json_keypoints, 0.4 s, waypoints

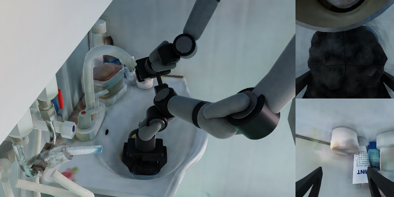R 487 -175 214, 29 -68 -67, 87 49 -12, 63. L 451 117 50, 3 0 -100, -99 -16 -3, 80. Camera 312 909 830, 14 -82 -55, -99 -16 0
{"right": {"points": [452.6, -93.0, 295.1, 451.5, -195.0, 219.4, 523.5, -154.5, 209.5]}, "left": {"points": [448.2, 116.8, 170.1, 402.2, 108.8, 48.9, 500.5, 124.5, 51.4]}}

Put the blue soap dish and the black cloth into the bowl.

{"right": {"points": [463.1, -123.6, 270.5, 454.5, -226.8, 192.5, 539.9, -179.1, 182.0]}, "left": {"points": [447.6, 116.6, 178.2, 396.4, 107.8, 56.8, 505.0, 125.1, 59.6]}}
